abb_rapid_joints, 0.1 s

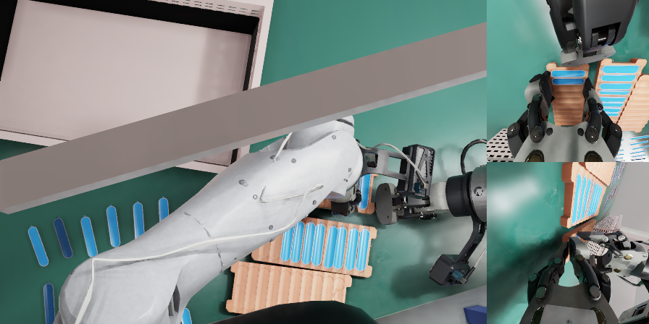R joints -73 -26 37 -82 -153 20 -43, 275 -239 21, 13 80 -58, 9 58 81, 0. L joints 27 -115 6 -32 51 -43 -39, 312 -209 24, -10 -29 -95, -93 36 -1, 56. Camera 205 -17 1186, 15 -4 -99, -23 -97 0
T_ROB_R: MoveAbsJ [-73.3,-25.9,37.1,-81.5,-152.9,20.2,-43.5], vmax, fine, tool0;
T_ROB_R: g_MoveTo 0.0;
T_ROB_L: MoveAbsJ [27.1,-115.3,6.4,-32.2,50.6,-42.6,-39.0], vmax, fine, tool0;
T_ROB_L: g_MoveTo 55.7;

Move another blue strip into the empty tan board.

T_ROB_L: MoveAbsJ [25.8,-112.9,5.6,-36.9,47.6,-42.2,-42.4], vmax, fine, tool0;
T_ROB_L: g_MoveTo 49.7;
